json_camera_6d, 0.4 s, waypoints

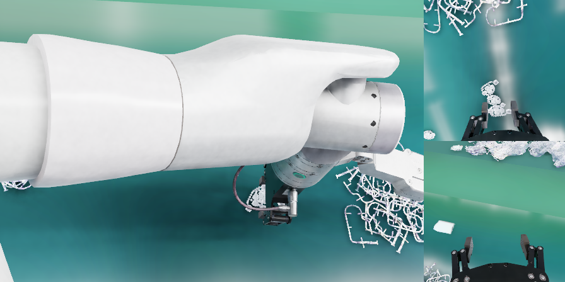R 377 -100 739, -37 -54 76, 93 -25 28, 71. L 69 67 715, -13 35 93, -5 93 -35, 34. Camera 703, 21 -35 -91
{"right": {"position": [0.377, -0.100, 0.739], "rotation": [-0.035, -0.807, -0.590, 0.927, -0.246, 0.282], "gripper": 0.071}, "left": {"position": [0.069, 0.067, 0.715], "rotation": [0.990, 0.091, 0.110, -0.047, 0.934, -0.354], "gripper": 0.034}}

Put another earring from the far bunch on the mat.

{"right": {"position": [0.377, -0.100, 0.739], "rotation": [-0.034, -0.807, -0.590, 0.927, -0.246, 0.282], "gripper": 0.071}, "left": {"position": [0.070, 0.062, 0.710], "rotation": [0.990, 0.094, 0.107, -0.051, 0.937, -0.346], "gripper": 0.027}}
